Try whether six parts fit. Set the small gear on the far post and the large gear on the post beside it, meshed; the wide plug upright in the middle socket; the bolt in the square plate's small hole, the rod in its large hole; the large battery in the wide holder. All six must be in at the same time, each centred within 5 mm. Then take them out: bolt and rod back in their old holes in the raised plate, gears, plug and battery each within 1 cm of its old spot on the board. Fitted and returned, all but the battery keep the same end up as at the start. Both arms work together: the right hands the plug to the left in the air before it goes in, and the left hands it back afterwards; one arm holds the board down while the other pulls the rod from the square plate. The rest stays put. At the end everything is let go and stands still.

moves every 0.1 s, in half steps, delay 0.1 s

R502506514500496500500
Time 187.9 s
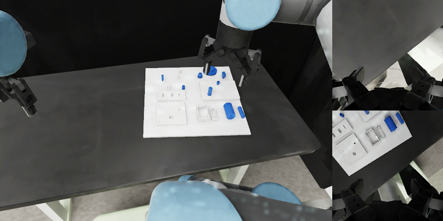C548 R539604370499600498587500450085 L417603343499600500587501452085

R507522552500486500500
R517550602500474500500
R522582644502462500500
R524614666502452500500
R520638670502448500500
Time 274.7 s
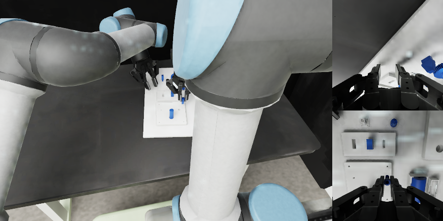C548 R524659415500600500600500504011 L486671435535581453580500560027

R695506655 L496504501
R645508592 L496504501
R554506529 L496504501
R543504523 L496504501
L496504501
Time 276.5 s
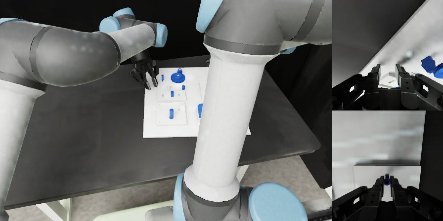C548 R555661438500600500600500504011 L486671435535581453580500560027

R500510498 L496504501
R500510498 L496504501
R500508498 L496504501
R500508498 L496504501
R500506498 L496504501
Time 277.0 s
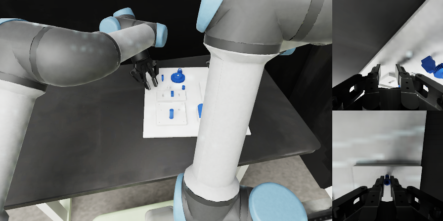C548 R555662438500600500600500504011 L486671435535581453580500560027

R500506498 L496504501
R500506498 L496504501
R500506498 L496504501
R500504500 L496504501
R500504500 L496504501
L496504501
L496504501
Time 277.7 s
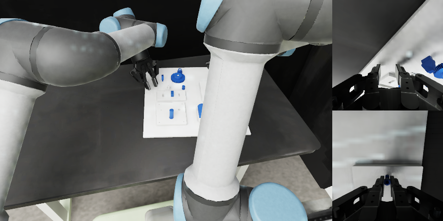C548 R555664438500600500600500504011 L486671435535581453580500560027

R500502500 L496504501
R500504500 L496504501
R500504500 L496504501
R500504500 L496504501
R500506500 L496504501
R500506500 L496504501
R500506500 L496504501
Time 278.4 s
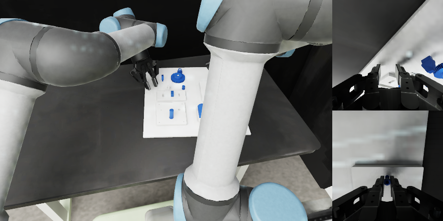C548 R555665438500600500600500504011 L486671435535581453580500560027

R500506500 L496504501
R500506498 L496504501
R500506498 L496504501
R500506498 L496504501
R500506500 L496504501
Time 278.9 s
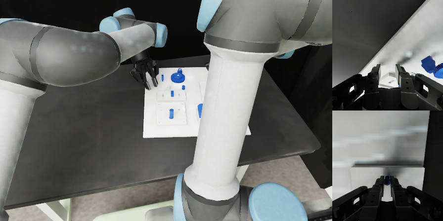C548 R555666438500600500600500504011 L486671435535581453580500560027

R500506500 L496504501
R500504500 L496504501
R500504500 L496504501
L496504501
L496504501
L496504501
L496504501
L496504501
L496504501
L496504501
L496504501
R500500500500500500521 L496504501
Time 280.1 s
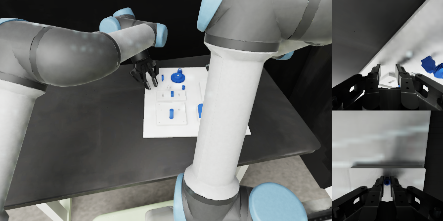C548 R555667438500600500600500504011 L486671435535581453580500560027

R500500500500500500521 L496504501
R500500500500500500521 L496504501
R500500500500500500509 L496504501
R500488500 L496504501
R500478500 L496504501
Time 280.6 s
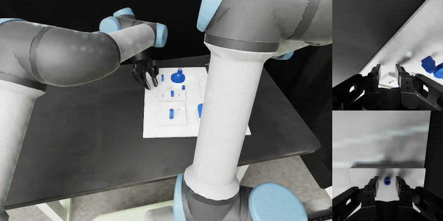C548 R555666438500600499600500504032 L486671435535581453580500560027

R495466495 L496504501
R489464492 L496504501
R491472494 L496504501
R496486499 L496504501
R500494502 L496504501
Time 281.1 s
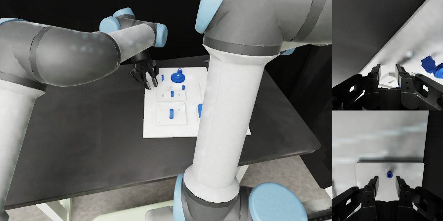C548 R554662437500600499600500504032 L486671435535581453580500560027

R500494502 L496504501
R500494502 L496504501
R500494502 L496504501
R500496502 L496504501
R500496502 L496504501
L496504501
L496504501
L496504501
L496504501
R465496482 L496504501
R380486429 L496504501
R287480354 L496504501
R336486381 L496504501
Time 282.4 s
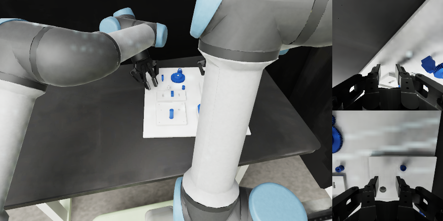C548 R536659425500600500600500504032 L486671435535581453580500560027

R340492353 L496504501
R359496342 L496504501
R359498330 L496504501
R439500417 L496504501
R488504476 L496504501
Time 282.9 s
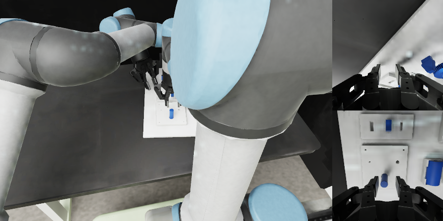C548 R506657395500600500600500504032 L486671435535581453580500560027

R502504498 L496504501
R502504498 L496504501
R502504498 L496504501
R502504498 L496504501
L496504501
L496504501
L496504501
R500518500 L496504501
R500550498 L496504501
R500562498 L496504501
R501542496 L496504501
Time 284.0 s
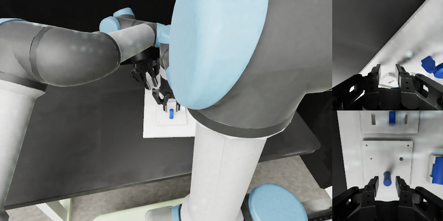C548 R506664394500600500600500504032 L486671435535581453580500560027

R500512498 L496504501
L496504501
L496504501
L496504501
L496504501
L496504501
L496504501
L496504501
R500500500500500500468 L496504501
R500500500500500500468 L496504501
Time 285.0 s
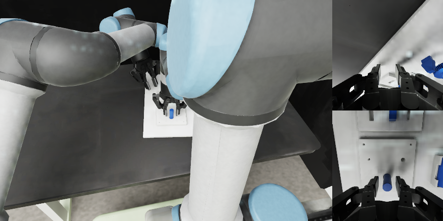C548 R506666394500600500600500504029 L486671435535581453580500560027

R500498500500500500471 L496504501
R500498500500500500485 L496504501
R500494500500500500485 L496504501
R500492502500500500485 L496504501
R500488502 L496504501
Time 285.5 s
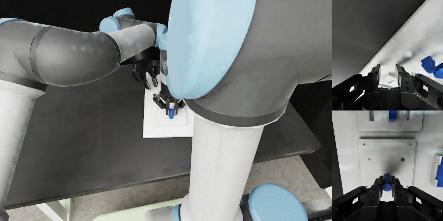C548 R506665394500600500600500504015 L486671435535581453580500560027

R500486502 L496504501
R509472508 L496504501
R518458513 L496504501
R516466513 L496504501
R507482509 L496504501
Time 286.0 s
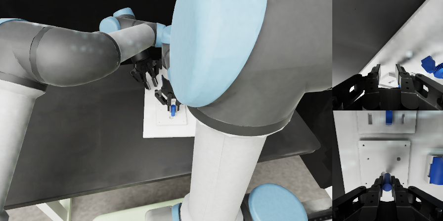C548 R509659395500600499600500504015 L486671435535581453580500560027

R499496506 L496504501
R499496506 L496504501
R499498504 L496504501
R499498504 L496504501
L496504501
L496504501
L496504501
L496504501
R517502519 L496504501
R564504566 L496504501
R628508617 L496504501
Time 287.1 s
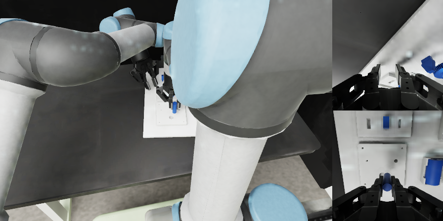C548 R512659400500600500600500504015 L486671435535581453580500560027

R677512642 L496504501
R685514627 L496504501
R640512583 L496504501
R569508536 L496504501
R517504507 L496504501
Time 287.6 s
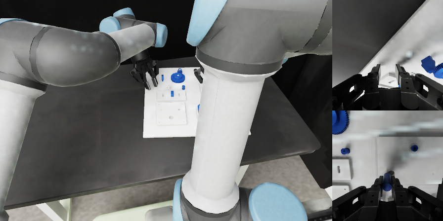C548 R545661423500600500600500504015 L486671435535581453580500560027

L496504501
L496504501
L496504501
L496504501
L496504501
L496504501
L496504501
R500502498 L496504501
R500504498 L496504501
R500504498 L496504501
R500504498 L496504501
R500504498 L496504501
R500504498 L496504501
R500504498 L496504501
R500504498 L496504501
R500504498 L496504501
L496504501
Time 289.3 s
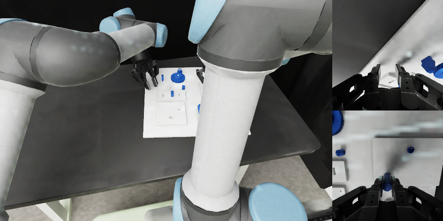C548 R545662423500600500600500504015 L486671435535581453580500560027

L496504501
R502504500 L496504501
R502504500 L496504501
R500504500 L496504501
R500502500 L496504501
R500504500 L496504501
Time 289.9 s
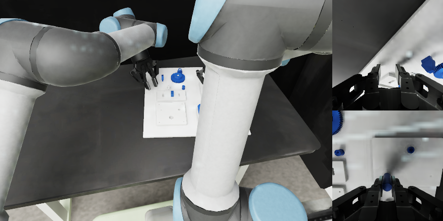C548 R545663423500600500600500504015 L486671435535581453580500560027

R500506498 L496504501
R500508498 L496504501
R500506500 L496504501
R500504500 L496504501
R500504500 L496504501
R500506500 L496504501
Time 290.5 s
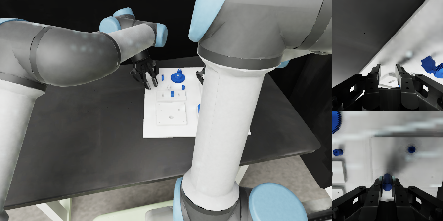C548 R545664423500600500600500504015 L486671435535581453580500560027

R500506502 L496504501
R500506500 L496504501
R500504500 L496504501
L496504501
R500504500 L496504501
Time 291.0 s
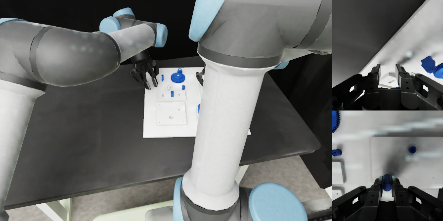C548 R545665423500600500600500504015 L486671435535581453580500560027

L496504501
L496504501
L496504501
L496504501
L496504501
L496504501
L496504501
L496504501
R500498500500502500529 L496504501
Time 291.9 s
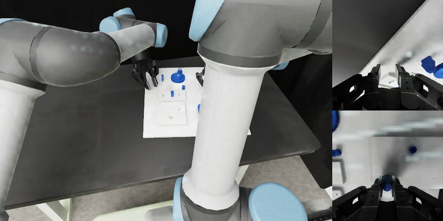C548 R545666423500600500600500504015 L486671435535581453580500560027

R500498500500502500529 L496504501
R500498500500500500529 L496504501
R500498502500500500518 L496504501
R500472502500500500505 L496504501
R500446502 L496504501
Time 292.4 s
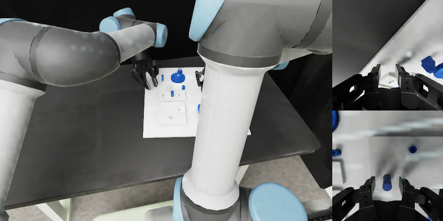C548 R545665423500600499600500503044 L486671435535581453580500560027

R497440495 L496504501
R496454489 L496504501
R495476491 L496504501
R497488495 L496504501
R498496500 L496504501
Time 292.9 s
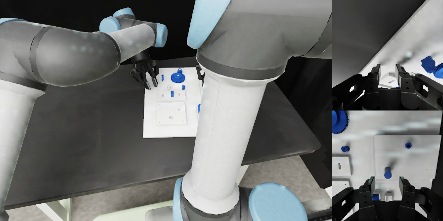C548 R544656421500600499600500503044 L486671435535581453580500560027

L496504501
L496504501
L496504501
L496504501
L496504501
L496504501
R488506474 L496504501
R464522415 L496504501
R443538358 L496504501
R450536366 L496504501
R474520427 L496504501
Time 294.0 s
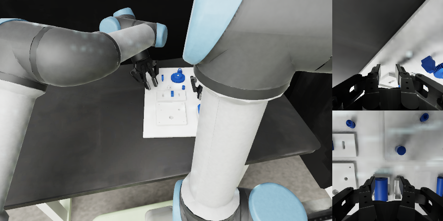C548 R536661400500600500600500503044 L486671435535581453580500560027

R493506481 L496504501
L496504501
L496504501
L496504501
L496504501
L496504501
L496504501
L496504501
R500514500 L496504501
R500540500500498500500 L496504501
R498550498 L496504501
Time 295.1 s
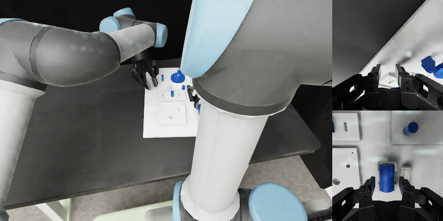C548 R536664400500600500600500503044 L486671435535581453580500560027

R498532498 L496504501
R500510498 L496504501
L496504501
L496504501
L496504501
L496504501
L496504501
L496504501
L496504501
R500498500500500500460 L496504501
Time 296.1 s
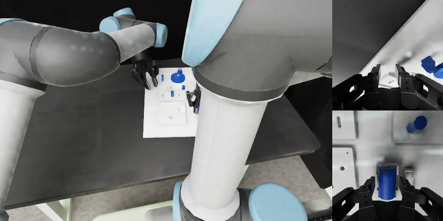C548 R536668399500600500600500504044 L486671435535581453580500560027

R500498500500500500460 L496504501
R500498502500500500460 L496504501
R500498502500500500470 L496504501
R500492502500500500470 L496504501
R500484502500500500470 L496504501
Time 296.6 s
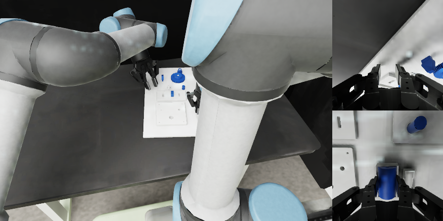C548 R536668399500600499600500504031 L486671435535581453580500560027

R500478502 L496504501
R500478502 L496504501
R500478502 L496504501
R499478504 L496504501
R511466504 L496504501
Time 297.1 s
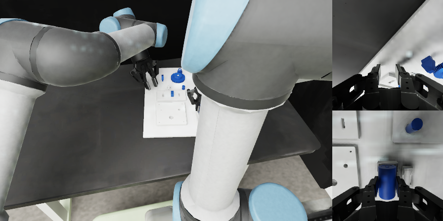C548 R536664399500600499600500504031 L486671435535581453580500560027

R522454504 L496504501
R520464503 L496504501
R508482503 L496504501
R499496504 L496504501
R500498502 L496504501
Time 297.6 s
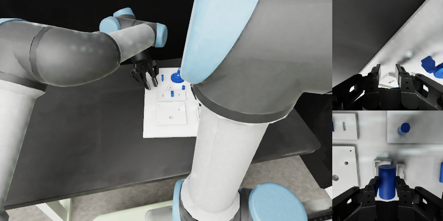C548 R538659399500600499600500504031 L486671435535581453580500560027

R500498502 L496504501
L496504501
L496504501
L496504501
R528510505 L496504501
R590534509500498500490 L496504501
R647556507500496500490 L496504501
R638554499 L496504501
R574532494 L496504501
R519512495 L496504501
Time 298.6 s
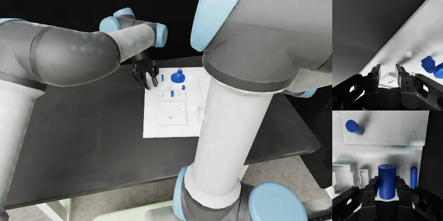C548 R561666401500600500600500506031 L486671435535581453580500560027

R499506496 L496504501
R499506496 L496504501
R499504496 L496504501
L496504501
L496504501
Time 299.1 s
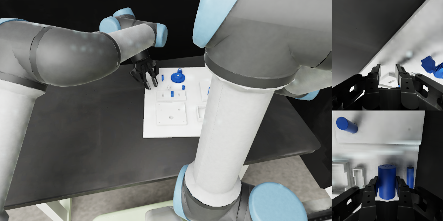C548 R561667400500600500600500506031 L486671435535581453580500560027

L496504501
L496504501
R500504500 L496504501
R500506500 L496504501
R500506500 L496504501
L496504501
R500504500 L496504501
L496504501
L496504501
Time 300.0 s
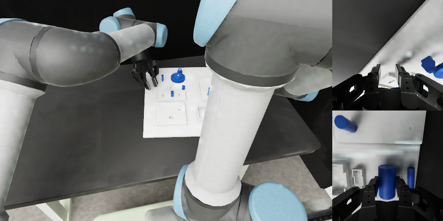C548 R561668400500600500600500506031 L486671435535581453580500560027

L496504501
L496504501
L496504501
L496504501
L496504501
L496504501
L496504501
R500500500500500500514 L496504501
R500500500500500500514 L496504501
R500500500500500500514 L496504501
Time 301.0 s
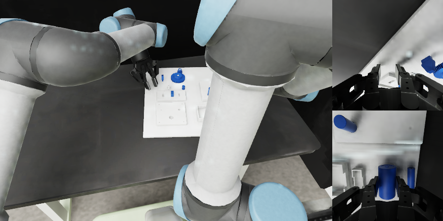C548 R561668400500600500600500506038 L486671435535581453580500560027

R500500500500500500507 L496504501
R500478500 L496504501
R500458500 L496504501
R497450506 L496504501
R492458513 L496504501
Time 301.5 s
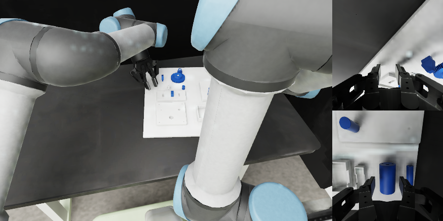C548 R560662400500600499600500506044 L486671435535581453580500560027

R492476513 L496504501
R497486508 L496504501
R499494504 L496504501
R499494504 L496504501
R499496504 L496504501
R502496502 L496504501
L496504501
L496504501
L496504501
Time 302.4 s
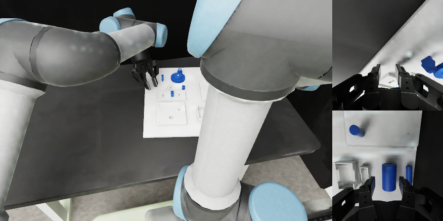C548 R559660401500600500600500506044 L486671435535581453580500560027

L496504501
R495498507504496503500 L496504501
R479492527513484508500 L496504501
R457484551528470517500 L496504501
R439472571541456521500 L496504501
R428458579551448523500 L496504501
R424446576555444520500 L496504501
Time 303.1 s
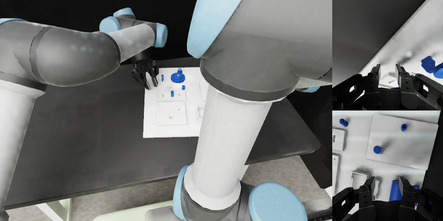C548 R548654415483596524593508536044 L486671435535581453580500560027

R428440565554446515500 L496504501
R441446547547454510500 L496504501
R463462528532470505500 L496504501
R484484509514488502500 L496504501
L496504501
